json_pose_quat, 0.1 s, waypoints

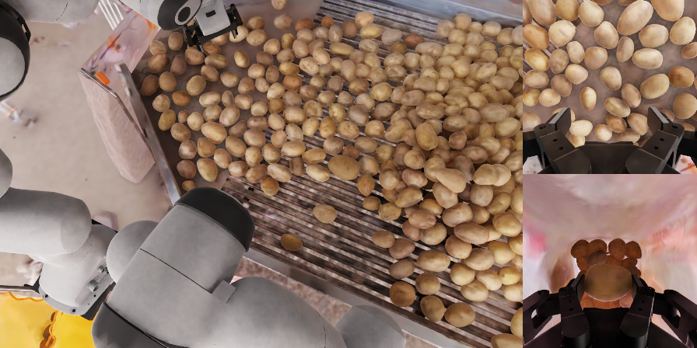R -17 -14 -112, -7 -25 -97, -95 -27 13, 52. L 608 239 183, 16 -2 -99, -73 67 -13, 85. Camera 34 -153 995, 32 15 -93, 42 -91 0
{"right": {"position": [-0.017, -0.014, -0.112], "rotation": [0.119, 0.797, -0.591, 0.047], "gripper": 0.052}, "left": {"position": [0.608, 0.239, 0.183], "rotation": [0.069, -0.404, 0.911, -0.041], "gripper": 0.085}}

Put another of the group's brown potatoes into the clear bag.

{"right": {"position": [-0.026, -0.009, -0.249], "rotation": [0.114, 0.810, -0.574, 0.046], "gripper": 0.012}, "left": {"position": [0.607, 0.239, 0.184], "rotation": [0.069, -0.405, 0.911, -0.040]}}
